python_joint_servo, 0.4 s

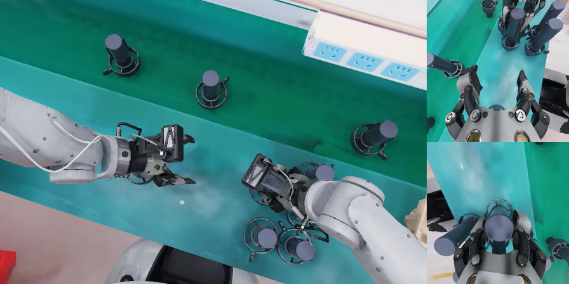R joints -42 -35 25 -115 -34 -20 56, 340 -103 144, 12 48 -87, 97 -24 0, 52. L joints 151 66 -98 -117 0 8 44, 329 81 186, 30 -79 -53, -94 -35 0, 79. Camera 231 -3 942, 20 6 -98, 30 -95 0
right.servo_j([-0.727, -0.604, 0.440, -2.000, -0.599, -0.353, 0.984])
right.gripper.move(0.052)
left.servo_j([2.631, 1.148, -1.714, -2.038, 0.008, 0.142, 0.761])
left.gripper.move(0.079)

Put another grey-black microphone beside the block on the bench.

right.servo_j([-0.757, -0.561, 0.436, -2.043, -0.612, -0.343, 0.960])
right.gripper.move(0.025)
left.servo_j([2.595, 1.015, -1.664, -2.024, -0.046, 0.121, 0.758])
left.gripper.move(0.080)
